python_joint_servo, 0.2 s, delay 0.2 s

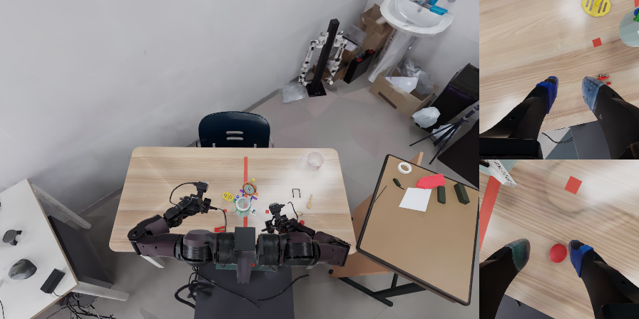R joints 10 54 -61 105 59 -21 -20, 215 -124 62, 39 30 -87, 40 -91 -13, 39. L joints -35 -73 54 120 -71 27 50, 260 195 183, 40 -11 -91, -26 -96 0, 25. Camera -195 22 1337, 51 1 -86, 2 -100 0
right.servo_j([0.179, 0.948, -1.059, 1.831, 1.021, -0.366, -0.341])
right.gripper.move(0.039)
left.servo_j([-0.606, -1.276, 0.939, 2.086, -1.238, 0.477, 0.872])
left.gripper.move(0.025)

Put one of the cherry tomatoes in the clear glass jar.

right.servo_j([0.226, 0.870, -1.057, 1.885, 1.055, -0.668, -0.588])
right.gripper.move(0.038)
left.servo_j([-0.595, -1.272, 0.923, 2.086, -1.232, 0.475, 0.879])
left.gripper.move(0.024)
